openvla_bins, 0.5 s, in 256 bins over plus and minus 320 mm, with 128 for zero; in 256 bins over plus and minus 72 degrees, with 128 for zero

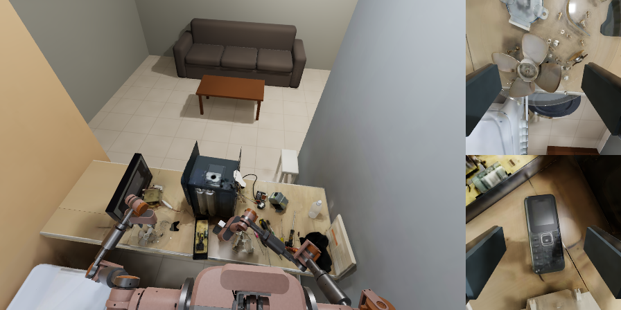R -58 435 1243, -35 35 87, 58 -65 50, 65. L -483 402 1211, -3 67 74, 100 5 0, 65. Camera 1307, 2 -66 -75

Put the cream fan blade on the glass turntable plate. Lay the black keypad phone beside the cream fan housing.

130 125 122 128 128 128 209 133 120 126 128 128 128 212
